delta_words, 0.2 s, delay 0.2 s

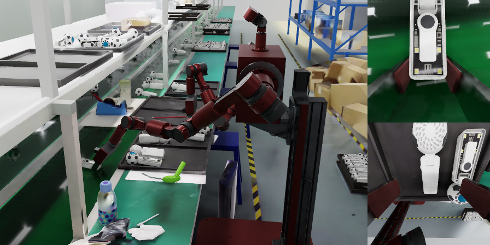R 47 751 2061, 5 100 -1, 14 0 99, 92. L -414 849 1724, -55 82 15, 27 0 96, 43. Camera 861, 0 34 94, 100 0 0

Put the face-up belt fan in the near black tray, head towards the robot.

R right 0 tipaway 0 close 1 L right 1 up 10 close 43
